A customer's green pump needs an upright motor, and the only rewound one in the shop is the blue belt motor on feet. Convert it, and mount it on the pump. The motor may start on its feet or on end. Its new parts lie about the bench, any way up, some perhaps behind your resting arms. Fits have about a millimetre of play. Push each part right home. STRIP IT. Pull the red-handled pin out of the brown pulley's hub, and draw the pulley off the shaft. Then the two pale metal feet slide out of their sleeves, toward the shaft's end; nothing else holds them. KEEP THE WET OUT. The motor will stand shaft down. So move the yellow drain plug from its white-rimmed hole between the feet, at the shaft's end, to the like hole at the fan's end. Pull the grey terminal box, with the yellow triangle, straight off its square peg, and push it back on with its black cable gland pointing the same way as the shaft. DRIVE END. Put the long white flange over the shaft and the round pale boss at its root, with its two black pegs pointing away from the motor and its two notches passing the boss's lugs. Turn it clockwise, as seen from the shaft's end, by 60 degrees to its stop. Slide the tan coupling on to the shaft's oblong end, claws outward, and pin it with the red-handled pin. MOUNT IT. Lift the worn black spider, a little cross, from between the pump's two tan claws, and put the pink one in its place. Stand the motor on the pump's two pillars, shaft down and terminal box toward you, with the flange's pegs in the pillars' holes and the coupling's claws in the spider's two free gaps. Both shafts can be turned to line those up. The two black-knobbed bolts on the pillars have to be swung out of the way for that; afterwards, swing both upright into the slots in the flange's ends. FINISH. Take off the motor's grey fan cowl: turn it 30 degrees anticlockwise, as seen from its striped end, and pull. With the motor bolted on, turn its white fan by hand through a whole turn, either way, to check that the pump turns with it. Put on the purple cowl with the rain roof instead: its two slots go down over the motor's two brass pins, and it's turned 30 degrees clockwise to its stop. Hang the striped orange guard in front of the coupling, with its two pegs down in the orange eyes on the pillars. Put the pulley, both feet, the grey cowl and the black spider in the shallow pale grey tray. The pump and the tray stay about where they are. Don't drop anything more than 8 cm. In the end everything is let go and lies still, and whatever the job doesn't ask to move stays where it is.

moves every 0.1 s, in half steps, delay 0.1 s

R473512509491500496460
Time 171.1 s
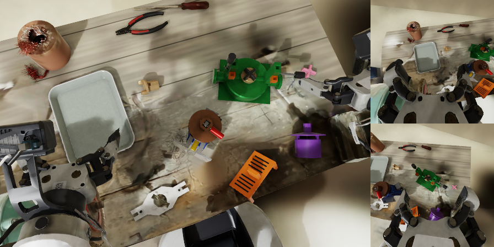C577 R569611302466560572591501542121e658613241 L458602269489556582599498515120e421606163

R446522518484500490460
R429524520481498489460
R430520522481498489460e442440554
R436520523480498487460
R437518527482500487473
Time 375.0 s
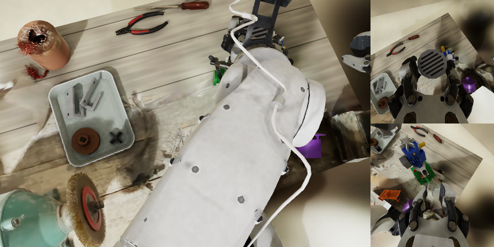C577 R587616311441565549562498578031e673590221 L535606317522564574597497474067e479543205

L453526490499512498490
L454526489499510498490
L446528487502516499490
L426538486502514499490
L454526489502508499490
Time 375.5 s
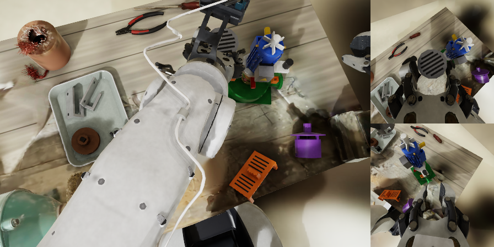C577 R587616311441565549562498578031e673590221 L521612314533562571592496460067e465545202

L456526488499508498490
L450530485498512501490
L429538484498510501490e466510486
L456526488498506501490
R483492502497494495500 L453526488496504502490
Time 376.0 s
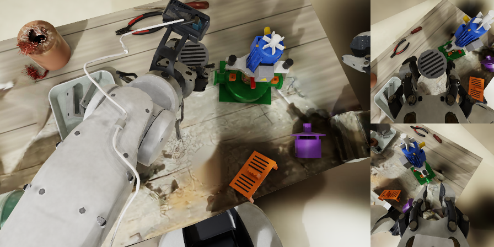C577 R587616311441565549562498578031e672589221 L508620311539563567588497452067e457548199

R464484505496486487500 L449530483496508502490
R456482506496484482500 L431538483495508503490
R474490506498490487500 L457526490
R473492505498490487500 L457524490496502502490
R462488505495486485500 L449532483494504505490
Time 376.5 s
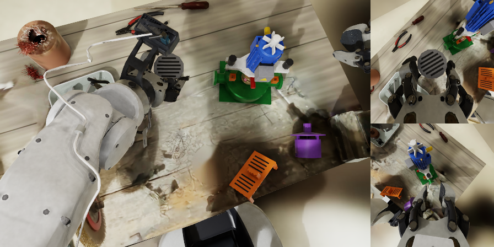C577 R579613312443571541554495584031e666575227 L497627307542566563584497447067e452550197

R454482507494484483500 L432538480492504506490
R472490507496490488500 L456524488495502503490
R472492507497490490500 L456526488495500503490
R464488505496486487500 L448534481492504506490
R454482507495482485500 L435542477488502508490
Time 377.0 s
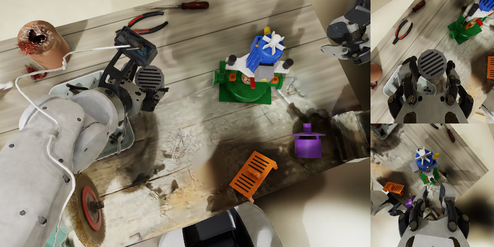C577 R571610313448579531543493590031e655564233 L485634303541571557582498443067e448552196

R470488506497488490500e460486527 L458526488494500505490
R472490507497490490500e460492527 L458524488494502505490
R462488505494486487500 L449532483492504506490
R452482506494482487500 L434540479490502507490
R470490506496488491500 L457528486493500504490
